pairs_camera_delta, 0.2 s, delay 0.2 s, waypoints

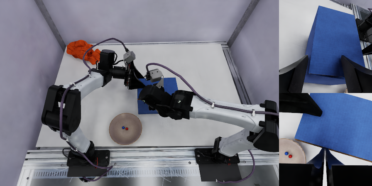R 55 24 754, -22 -33 92, 95 -27 13, 0. L 15 -57 810, 99 8 14, 6 62 -78, 65. Camera 855, -2 -50 -86

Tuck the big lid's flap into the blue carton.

R: position x=+8 y=+13 z=-21 rotation rx=+0.1 ry=-0.1 rz=+0.6 grip=+19 | L: position x=+2 y=+0 z=-1 rotation rx=+1.8 ry=-0.5 rz=-0.5 grip=-1
